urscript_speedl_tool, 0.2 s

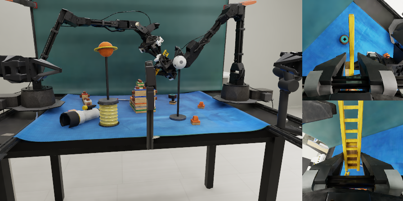R 24 95 1175, -70 25 67, 59 73 34, 31. L 43 14 1215, 60 73 32, 68 -25 -69, 18. Camera 274, 0 22 98, 100 0 0

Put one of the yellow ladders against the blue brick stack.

speedl(in_tool([0.000, 0.000, 0.000, 0.00, 0.00, 0.00]), a=5) # right
rq_move(162) # right
speedl(in_tool([-0.004, -0.001, -0.113, 0.00, 0.00, 0.00]), a=5) # left
rq_move(172) # left
